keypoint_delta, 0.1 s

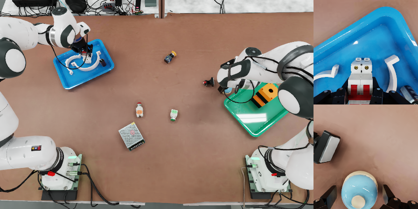R 389 1054 487, 1 100 0, 86 0 50, 84. L -468 1013 714, 0 100 0, 100 0 -3, 38. Camera 1064, -2 94 35, 100 3 0

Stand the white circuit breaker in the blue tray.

R500498501495500497503501502 L500500500461501501537500499
